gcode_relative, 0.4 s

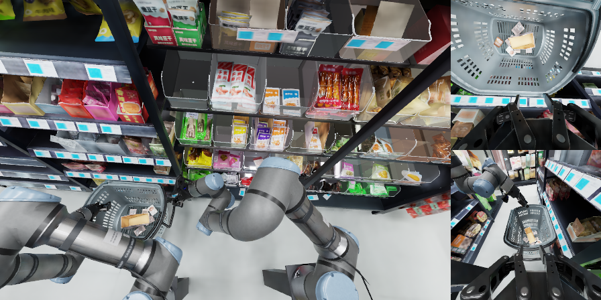R 426 283 655, 2 75 -66, 99 -12 -12, 40. L 456 695 523, 56 0 -83, 1 100 0, 60. Camera 110 67 1629, 52 -8 -85, -8 -100 4

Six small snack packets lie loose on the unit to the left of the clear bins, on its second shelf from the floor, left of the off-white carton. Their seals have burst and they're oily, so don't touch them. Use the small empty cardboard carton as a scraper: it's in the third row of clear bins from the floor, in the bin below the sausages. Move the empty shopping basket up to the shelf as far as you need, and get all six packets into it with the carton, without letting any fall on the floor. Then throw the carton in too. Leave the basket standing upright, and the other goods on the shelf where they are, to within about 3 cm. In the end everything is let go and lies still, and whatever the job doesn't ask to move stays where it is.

T1 G91 G1 X0.0 Y0.0 Z0.0 A0.0 B0.0 C0.0 S40.3
T2 G91 G1 X-6.1 Y0.7 Z43.5 A0.0 B0.0 C0.0 S59.6
